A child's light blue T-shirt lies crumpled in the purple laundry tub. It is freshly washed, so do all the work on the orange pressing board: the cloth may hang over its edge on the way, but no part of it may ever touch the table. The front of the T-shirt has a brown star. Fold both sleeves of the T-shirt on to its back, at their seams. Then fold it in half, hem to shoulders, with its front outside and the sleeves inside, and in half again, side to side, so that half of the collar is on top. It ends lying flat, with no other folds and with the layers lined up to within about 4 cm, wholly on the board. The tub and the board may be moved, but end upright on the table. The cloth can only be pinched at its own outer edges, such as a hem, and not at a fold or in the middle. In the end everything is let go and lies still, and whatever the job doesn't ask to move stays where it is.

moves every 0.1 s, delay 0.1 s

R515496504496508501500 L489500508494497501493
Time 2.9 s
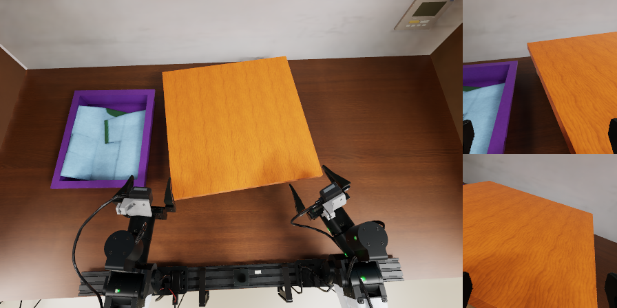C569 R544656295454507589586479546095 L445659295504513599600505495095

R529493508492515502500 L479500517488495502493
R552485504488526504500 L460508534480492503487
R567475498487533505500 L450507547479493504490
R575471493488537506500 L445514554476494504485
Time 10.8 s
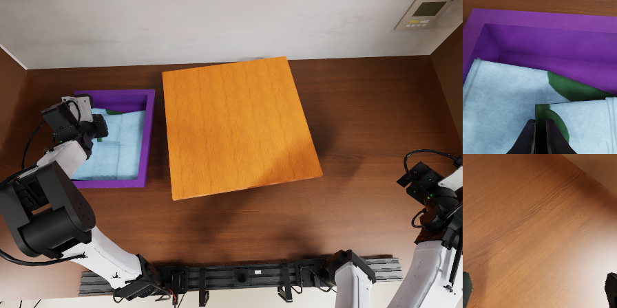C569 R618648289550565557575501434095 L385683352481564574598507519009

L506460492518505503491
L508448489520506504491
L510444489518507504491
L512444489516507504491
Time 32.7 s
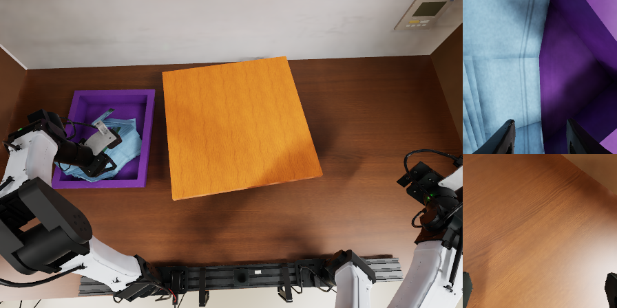C569 R618648289550565557575501434095 L404686312523596515576492435037

L511542503495498498500
L512541502495499498500
L510533500495499498500
L508526499496499498500
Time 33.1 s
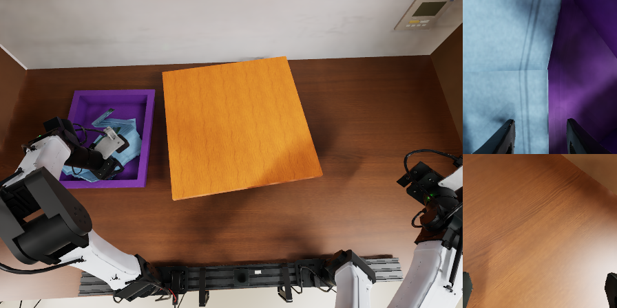C569 R618648289550565557575501434095 L405696314523596515577491436037

L507519498496499498500
L509519494494499497500
L509519492493499497462
L509519492493499497462
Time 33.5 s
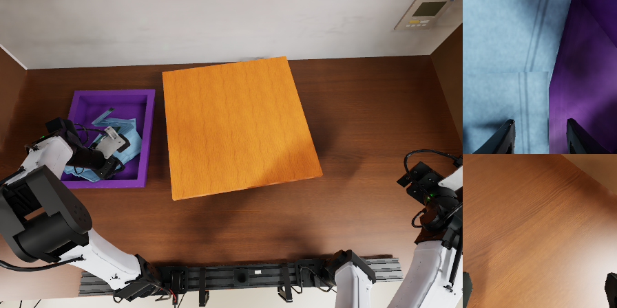C569 R618648289550565557575501434095 L405696316523596518577493436014

L509519491492500498486
L508518492493500498489
L507517492493500498489
L506517492493500498489
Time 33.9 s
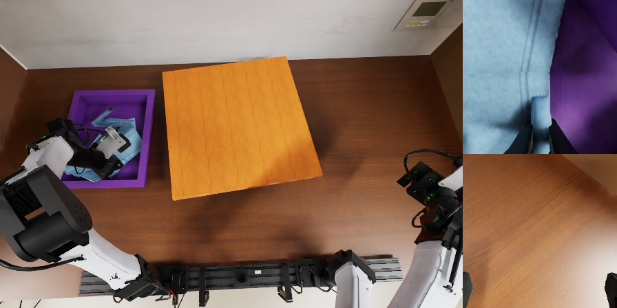C569 R618648289550565557575501434095 L405697315523596517577493436012

L506517492493500498490
L506517492493500498490
L506517492493500498490
L506517492493499498490
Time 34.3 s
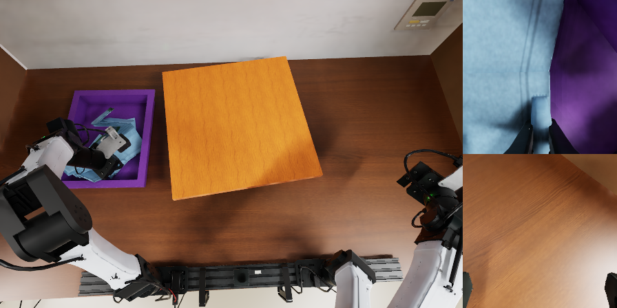C569 R618648289550565557575501434095 L405697315523596517577493436011

L506517492493500498490
L506517492493500498490
L506517492493500498490
L506517492493500498490
L507514498493496498490
L507512504493493498490
L508508513493488497490
L507503520493484498490
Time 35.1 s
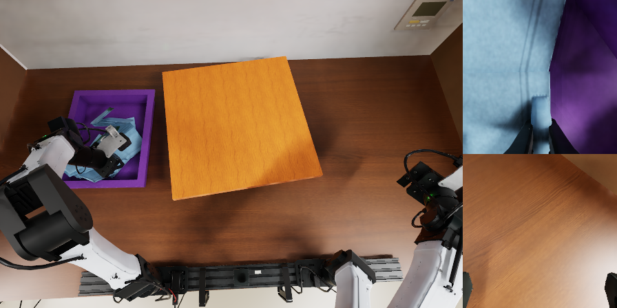C569 R618648289550565557575501434095 L406697318524596518580491440011

L507501522494480498490
L507499523495478498490
L507499523496476499490
L507499523497474500490
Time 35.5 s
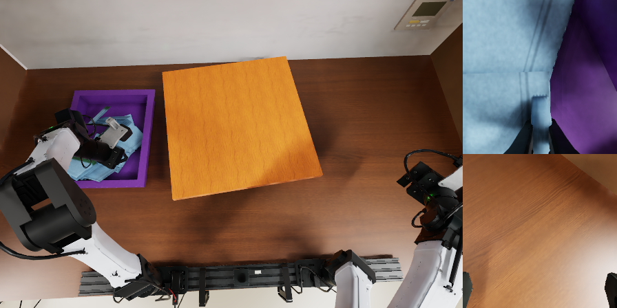C569 R618648289550565557575501434095 L409696322524596517589486457011

L506499524498472501490
L506499522498470501490
L505500521498469501490
L505500520498469501490
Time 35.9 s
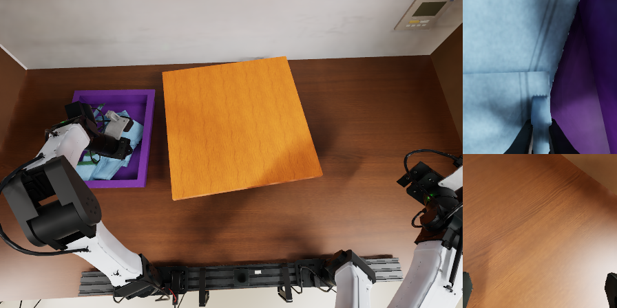C569 R618648289550565557575501434095 L412696329518596522597486481011

L505500520498469501490
L504501520498468501490
L501501520498469501490
L499501521498471501490
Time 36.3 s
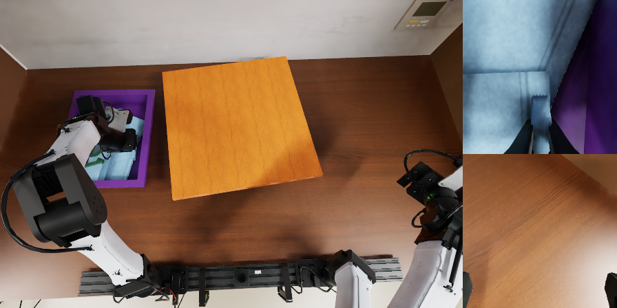C569 R618648289550565557575501434095 L415696334512596525598485509011

L496501520499476502490
L496501518499481502490
L494501514500487503490
L493501511500492503490
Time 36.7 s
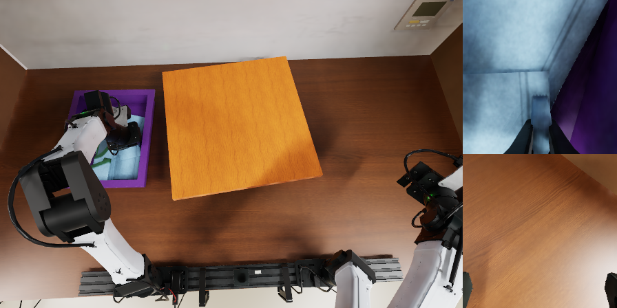C569 R618648289550565557575501434095 L417696337509596525595484526011

L494501509500495504490
L494501510500496504490
L494501509500497504490
L494501509500498504490
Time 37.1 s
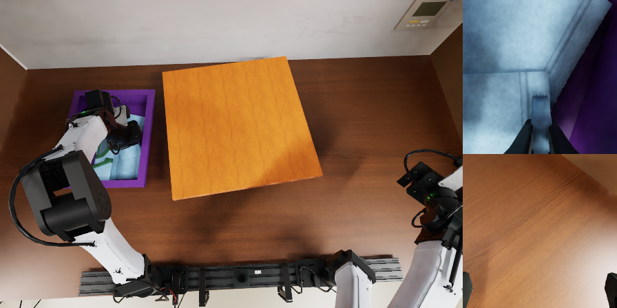C569 R618648289550565557575501434095 L416696338508596526594484530011

L495501506500498503490
L496501503
L498501501
hold
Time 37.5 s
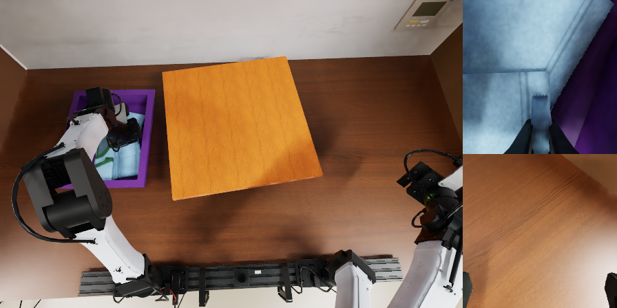C569 R618648289550565557575501434095 L415696339505596526594487532011

hold
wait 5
L499497500499498502490
L497493500498496505490
L495488500497494507490
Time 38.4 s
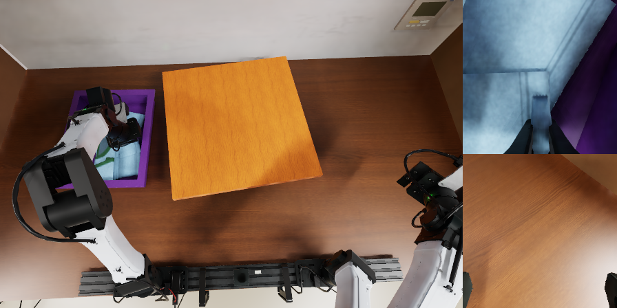C569 R618648289550565557575501434095 L415696340503597525594489533011

L494483500497492509490
L493482502498492508490
L493482503500493507490
L495485503501496505490
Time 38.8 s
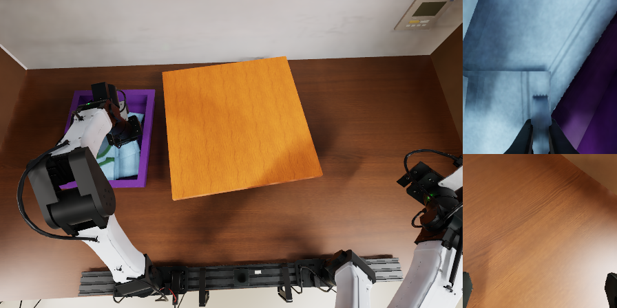C569 R618648289550565557575501434095 L413694340494598521592498539011

L497488501501497503490
L499489501
L500490501
L501490502
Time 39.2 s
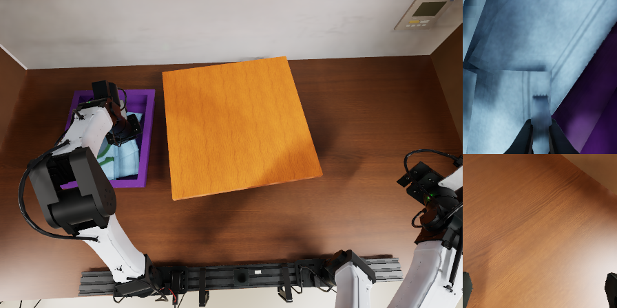C569 R618648289550565557575501434095 L412693339491598520591500542011

L501490502
L501490502
L500491502
L500492501
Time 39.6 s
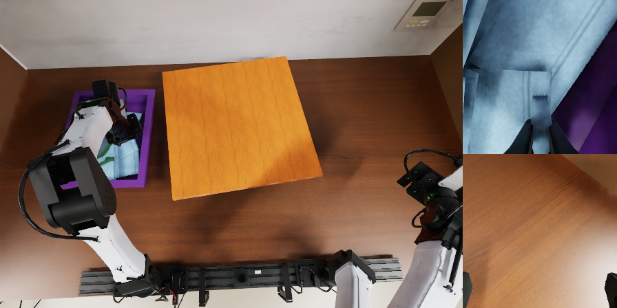C569 R618648289550565557575501434095 L412693339491598519591500542011

L500492502
L500493501
L500493501
L500493501
L500494501
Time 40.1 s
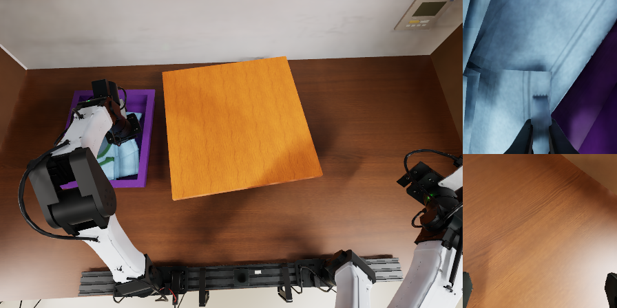C569 R618648289550565557575501434095 L412692340490597520591500542011

L500497500
hold
hold
hold
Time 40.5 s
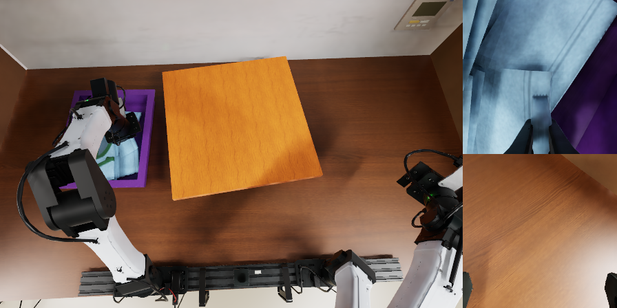C569 R618648289550565557575501434095 L412691340490597521591500542011

hold
hold
L502507500500505499490
L503512500500510499490
L504517499500513499490
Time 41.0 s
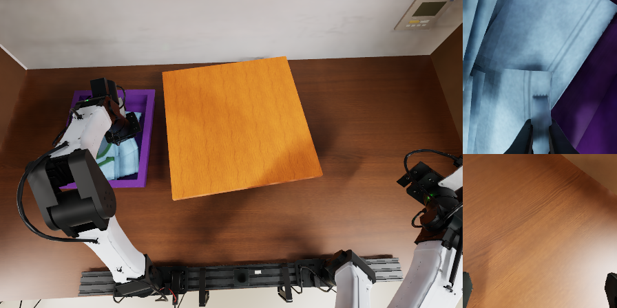C569 R618648289550565557575501434095 L412691341490597523592500540011

L506522495498514499490
L506520493496511499514
L504516493496508499500
L503515494497505499500
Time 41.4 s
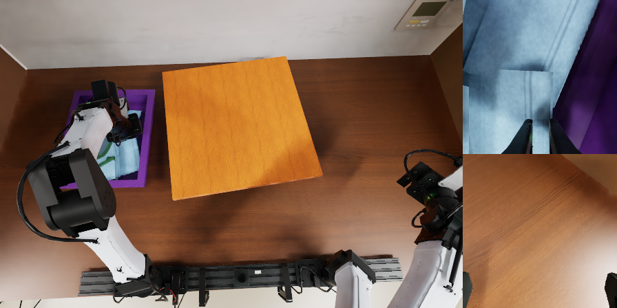C569 R618648289550565557575501434095 L413692341492597524595500531024

L503515494497504499491
L503515493497503498491
L503515493497503498495
L503513494497502498500
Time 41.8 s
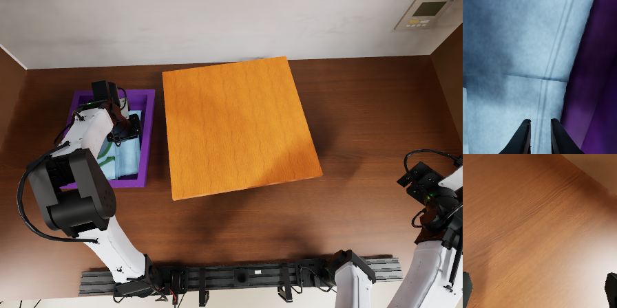C569 R618648289550565557575501434095 L414693341493597524596500529015

L501510496
L500508497
L499508497498500500513
L499507498498499500513
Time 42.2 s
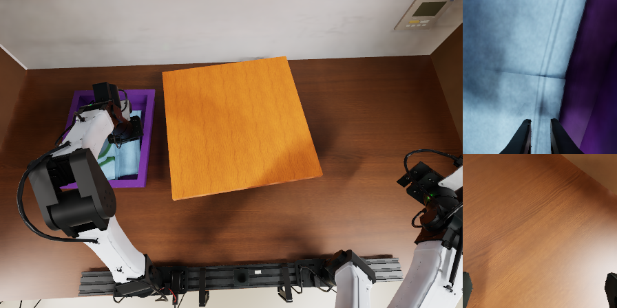C569 R618648289550565557575501434095 L414694340494597524596499528021

L499506498498499500506
L499503499
hold
hold
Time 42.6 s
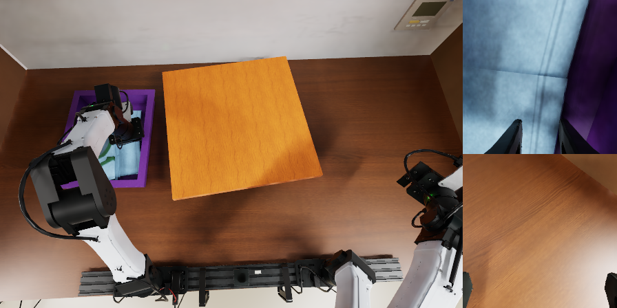C569 R618648289550565557575501434095 L414696340494597522596499528027

L498481500
L498462500
L487438508505499501500
L475417520511498503500
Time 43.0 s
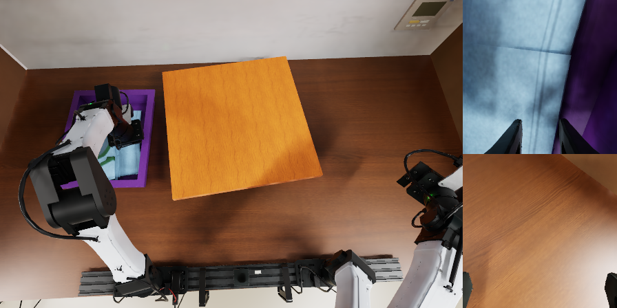C569 R618648289550565557575501434095 L415693336496599514596500528027

L460408523515497504505
L452407524517498505505
L447417522517498505506
L445429521516499505500
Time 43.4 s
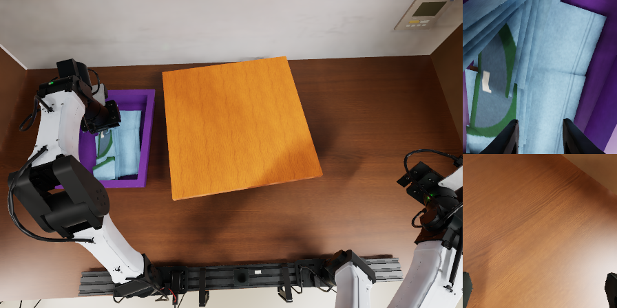C569 R618648289550565557575501434095 L399668342491596525594500534034

L457452517512500504500
L470473512507501502500
L488486508503503500500
L497489507503503500500
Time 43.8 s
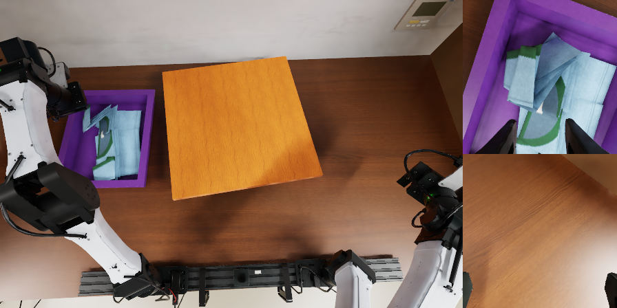C569 R618648289550565557575501434095 L387657346487594533593500536035

L500489505504503501500
L501489504503502501500
L500490503503502501500
L500489503503501501500
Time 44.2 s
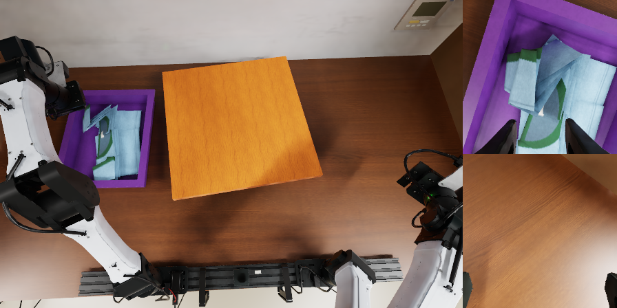C569 R618648289550565557575501434095 L387657346488594533594500535035

L500490503503501501500
L500491503
L500493502
L500494501
